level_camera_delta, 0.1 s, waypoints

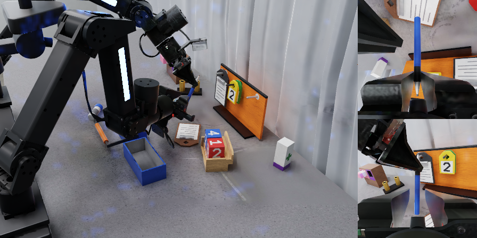R 13 480 899, 55 15 82, 79 21 -57, 26. L 45 457 941, 60 78 -19, 2 22 98, 10. Camera 611, 0 53 85, 100 0 0

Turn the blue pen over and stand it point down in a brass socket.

R514502519500501500499 L499501500500499499490
